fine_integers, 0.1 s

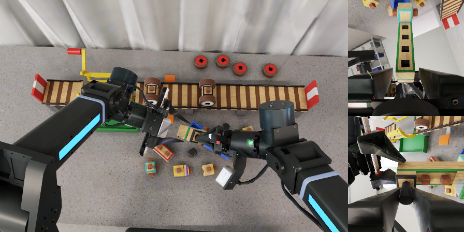R 298 -59 254, 23 79 -57, 4 -59 -80, 16. L 325 -14 235, -23 -91 -35, 87 -36 33, 46. Camera 150 3 845, 33 1 -94, -1 -100 -1
29819,-5913,25388,-21899,818,-2827,1616,32453,-1387,23473,18281,9431,-9490,4574

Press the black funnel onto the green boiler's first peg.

29815,-5925,25390,-21898,830,-2820,0,33128,665,24649,18220,9704,-9611,4690
